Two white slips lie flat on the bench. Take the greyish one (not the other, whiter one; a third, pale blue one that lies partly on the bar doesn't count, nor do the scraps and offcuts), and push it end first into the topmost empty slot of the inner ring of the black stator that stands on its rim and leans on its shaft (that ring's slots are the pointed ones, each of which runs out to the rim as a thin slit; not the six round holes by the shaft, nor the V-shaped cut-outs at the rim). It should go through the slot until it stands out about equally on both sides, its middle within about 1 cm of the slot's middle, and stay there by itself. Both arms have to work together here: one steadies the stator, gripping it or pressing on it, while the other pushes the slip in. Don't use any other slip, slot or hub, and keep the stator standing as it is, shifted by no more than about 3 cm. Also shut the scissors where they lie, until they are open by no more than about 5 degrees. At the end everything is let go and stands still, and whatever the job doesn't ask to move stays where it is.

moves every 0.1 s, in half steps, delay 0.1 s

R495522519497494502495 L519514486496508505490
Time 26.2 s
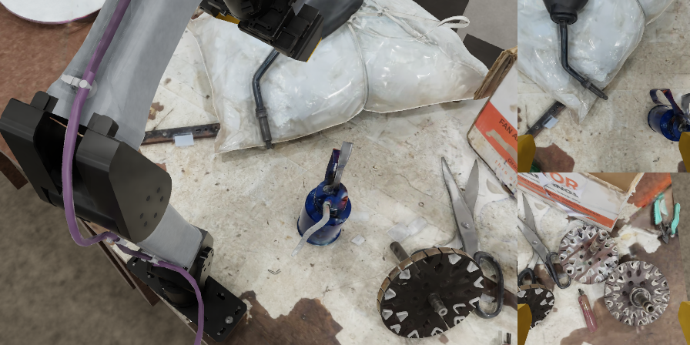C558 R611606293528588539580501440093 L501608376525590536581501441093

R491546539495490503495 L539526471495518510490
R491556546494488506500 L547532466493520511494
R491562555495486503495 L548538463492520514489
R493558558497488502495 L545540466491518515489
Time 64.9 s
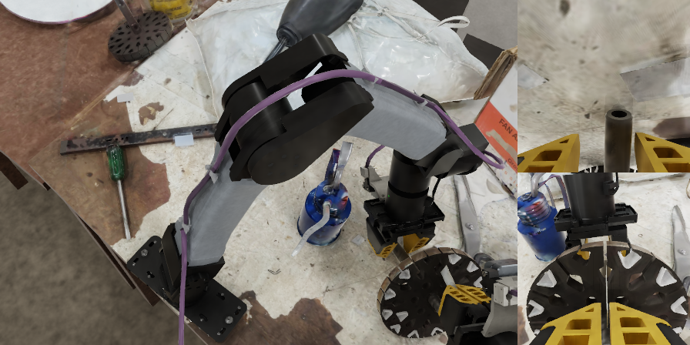C558 R561651305481548586598511516001 L553679328505594466598503522031

R502492508508502498500 L515514493502502496490
R502490508507502496500 L512512493502502496490
R504490507507502496500 L506512491502502499490
R504488507508502498500 L504512491501502502491
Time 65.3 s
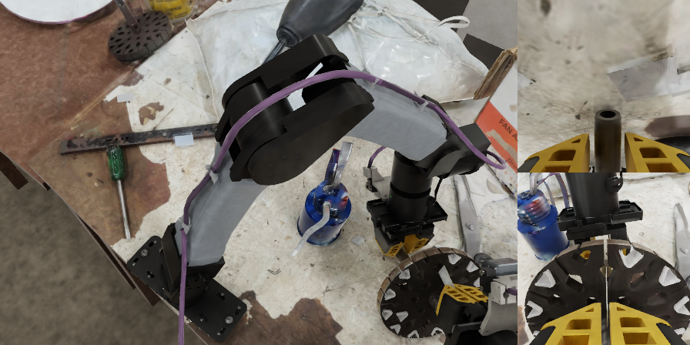C558 R561652305481548586598511516001 L555680328507594466598500522019

R503490505508500498500 L504512491501502502491
R502492503 L504512491501502502495
R503494501 L502512492501502502495
R501496502 L504512491501502502495
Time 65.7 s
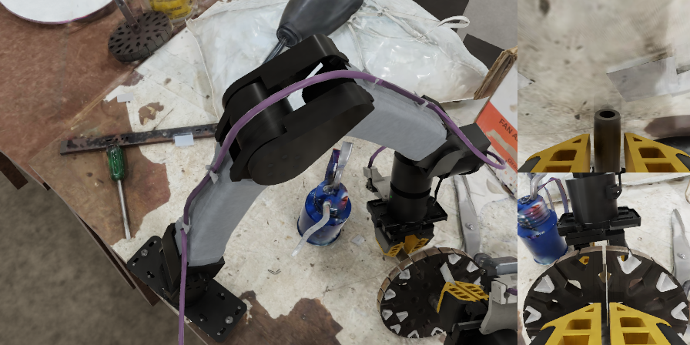C558 R561651306482546587598510516001 L555680328507594466598500522018

L504512491501502502505
L502512492
L502512492
L504512491
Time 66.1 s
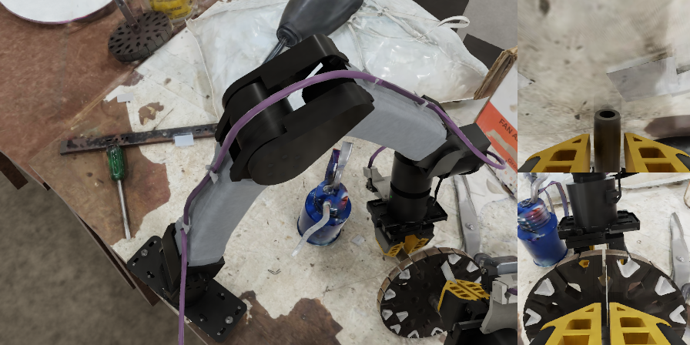C558 R561651306482545587598509516001 L555680328507594466598500522018

L502512492
L504512491
L504512491
R498502501 L501508494
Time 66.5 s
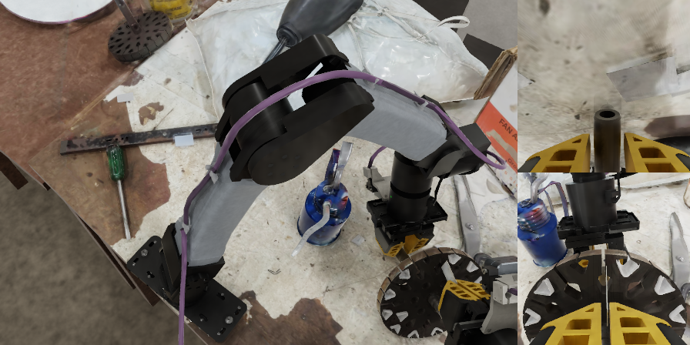C558 R562651306482545587598509516001 L555680328507594466598500522018

R499504503 L501504497
R500506504 L501506497
R499510503 L502506496
R501510502 L502506496
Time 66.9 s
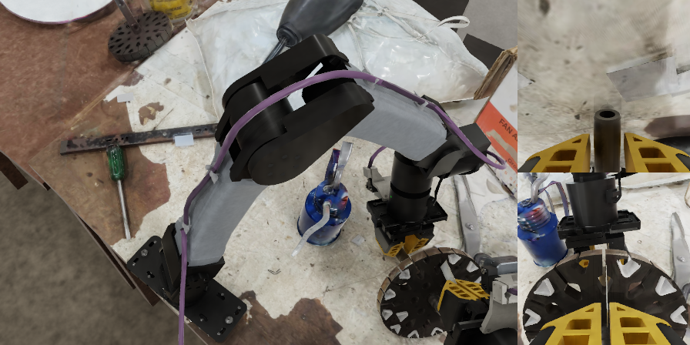C558 R561651306481545587598510516001 L555680328507594466598500522018

R500510500 L502506496
R500510500 L502506496
R499510498 L502506496
R500510500 L502506496
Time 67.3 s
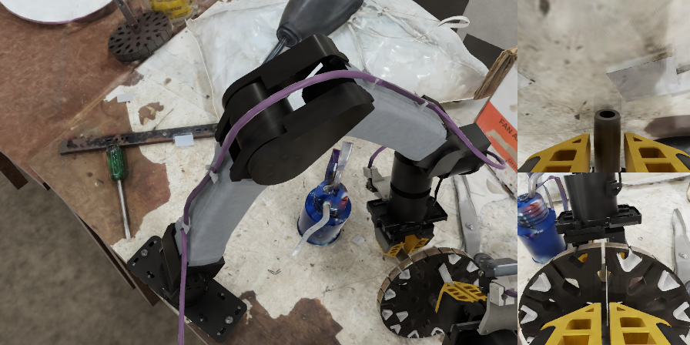C558 R561653306481545587598510516001 L555680328507594466598500522018

R500506500 L502506496
R500504500 L501506497
R500504500 L501506497
R502504499 L502506496
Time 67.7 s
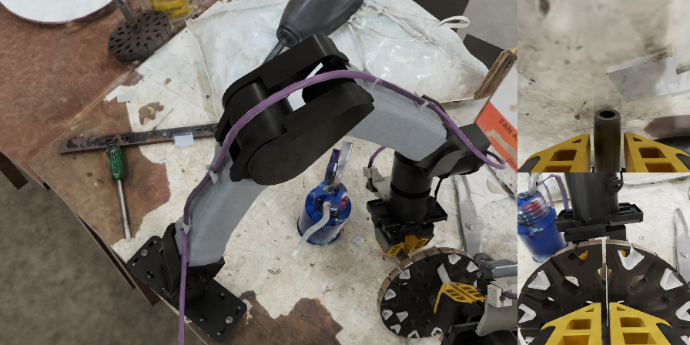C558 R561654306481545587598510517001 L555680328507594466598500522018

L501504497
R501504497 L501506497
R501504497 L501504497
R501504497 L501504497
R502504499 L501504497
